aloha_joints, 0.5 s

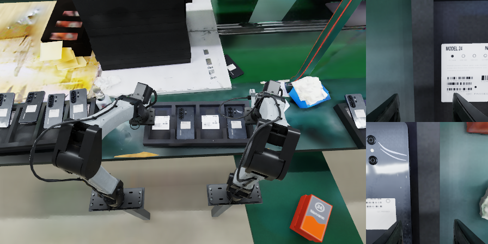R joints -24 87 54 -41 -6 -20, 291 -340 74, 30 -2 -95, -5 -100 1, 45. L joints -22 92 56 -37 -5 -18, 318 120 64, 32 -3 -95, -5 -100 1, 48. Camera -157 -39 880, 49 0 -87, -4 -100 -2
[-0.379, 1.607, 0.985, -0.642, -0.092, -0.315, 0.49, -0.413, 1.511, 0.941, -0.714, -0.099, -0.356, 0.46]

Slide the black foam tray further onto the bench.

[-0.372, 1.647, 0.936, -0.537, -0.087, -0.308, 0.48, -0.410, 1.551, 0.886, -0.588, -0.099, -0.353, 0.45]
